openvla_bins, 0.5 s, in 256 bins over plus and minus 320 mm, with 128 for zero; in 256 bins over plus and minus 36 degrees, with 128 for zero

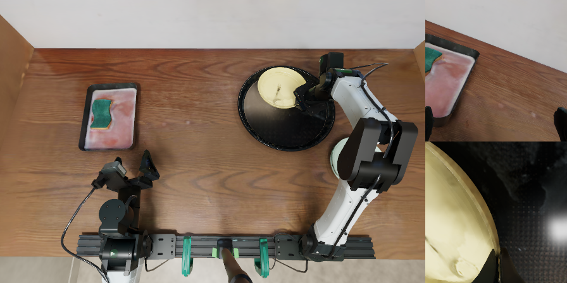R 308 -134 831, -15 9 98, 46 89 -1, 3. L -227 46 653, -9 -88 47, 94 -23 -26, 92. Camera 789, 0 -34 -94

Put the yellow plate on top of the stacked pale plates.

128 127 127 129 127 128 0 128 128 128 128 128 128 255
